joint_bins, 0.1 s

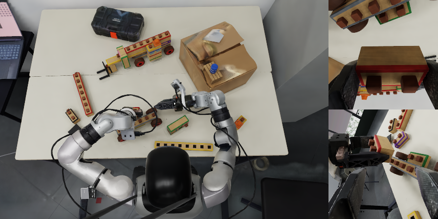R joints -71 -33 24 31 84 75 31, 324 28 173, 0 96 -26, 49 -23 -84, 57. L joints -95 78 -74 -18 26 -34 -65, 305 137 150, 46 -2 -89, 2 100 -1, 63. Camera 14 3 1034, 32 0 -95, -2 -100 -1

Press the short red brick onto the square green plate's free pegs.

128 128 128 127 128 128 128 181 130 121 125 133 122 139 121 71
